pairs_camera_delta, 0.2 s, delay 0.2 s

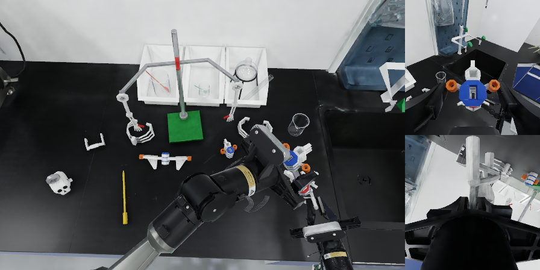R 294 178 691, -4 -76 65, -90 31 30, 8. L 183 51 532, 85 -22 49, 49 67 -55, 71. Camera 839, 0 -47 -88

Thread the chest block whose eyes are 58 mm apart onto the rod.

R: position x=+0 y=+0 z=+0 grip=-8 | L: position x=+6 y=+4 z=+8 rotation rx=+0.0 ry=+0.1 rz=-0.1 grip=-41
